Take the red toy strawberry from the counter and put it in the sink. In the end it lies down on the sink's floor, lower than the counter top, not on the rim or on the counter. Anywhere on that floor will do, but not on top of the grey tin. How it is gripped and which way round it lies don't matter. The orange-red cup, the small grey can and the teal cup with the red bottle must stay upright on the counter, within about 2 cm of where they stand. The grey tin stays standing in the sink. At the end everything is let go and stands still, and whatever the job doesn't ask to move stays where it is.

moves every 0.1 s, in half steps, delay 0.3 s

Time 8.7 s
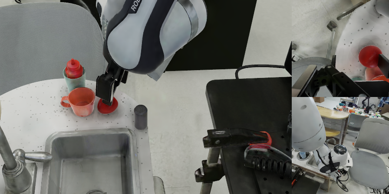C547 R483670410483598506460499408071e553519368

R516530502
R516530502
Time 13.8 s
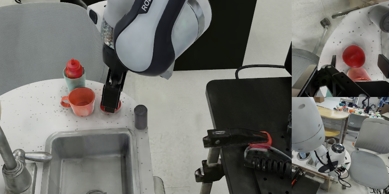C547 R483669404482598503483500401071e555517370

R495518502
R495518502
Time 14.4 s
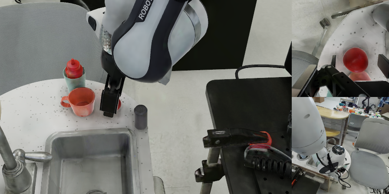C547 R482673404482598503483500401071e554521371

hold
hold
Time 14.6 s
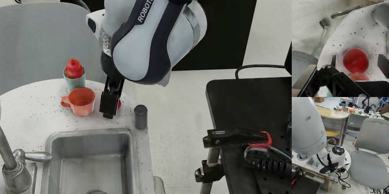C547 R482674404482598503483500401071e553522371

R501500502503502501460
R501500502503502501460
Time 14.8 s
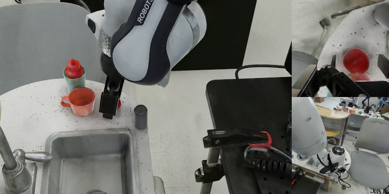C547 R482674404482598503483500401071e553522371

R502500504503502501460
R503500503500500500460
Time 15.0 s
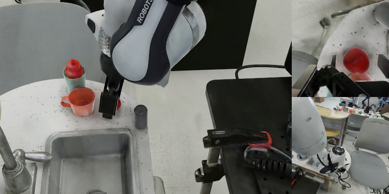C547 R481674404482598503483500401069e553522371

R503500503500500500460
R504500500500500500460
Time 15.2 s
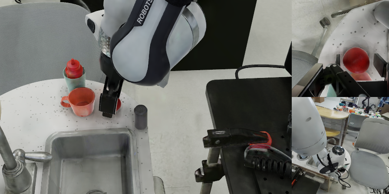C547 R481674404482598503483500402050e553522370

R504500500500500500460
R504500500500500500460
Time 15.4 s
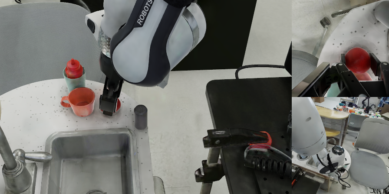C547 R481674404482598503483500402044e553522370

hold
hold
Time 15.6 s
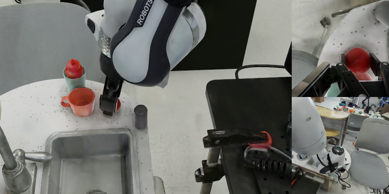C547 R481674404482598503482500402044e553522370

hold
hold
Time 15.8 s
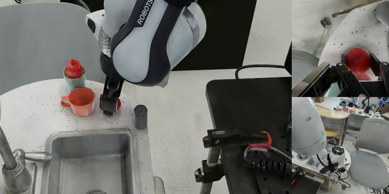C547 R481674405482598504482500402044e553522370

hold
hold
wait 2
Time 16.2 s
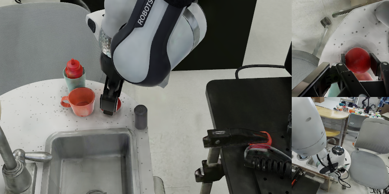C547 R481674405482598504482500402044e553522370

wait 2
R505486498
R507470497
R511442495
R510416498
R502396490499508498490
R498386481498516496490
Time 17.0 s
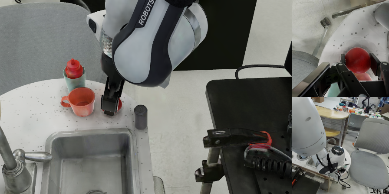C547 R482673404482598504482500402044e553521370

R492408449498524495490
R487432423497528493490
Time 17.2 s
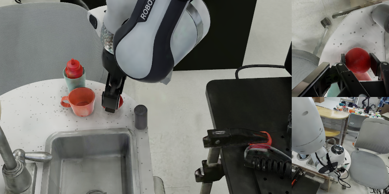C547 R482668404481598504482501402044e554517369

R486456416497526493490
R486476410496530491490
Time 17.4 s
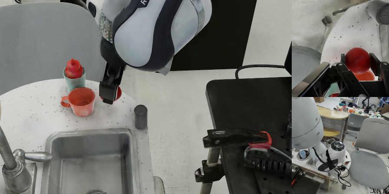C547 R482663404481598505479501402044e555513367

R488486411496534491490
R487490418498536490490
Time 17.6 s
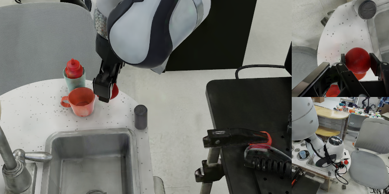C547 R480659399482598505473500404044e554508363

R484496417498538490490
R481502414498538490490
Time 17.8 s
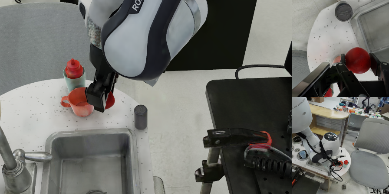C547 R479658390485599506464500407044e551507355

R480508417497536493490
R479530430497536493490
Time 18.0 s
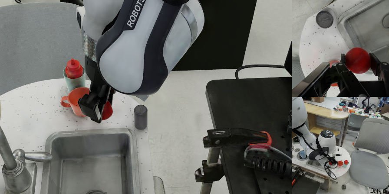C547 R479659385487599506458500409044e550507351

R478554442499534492490
R479556463499528494490
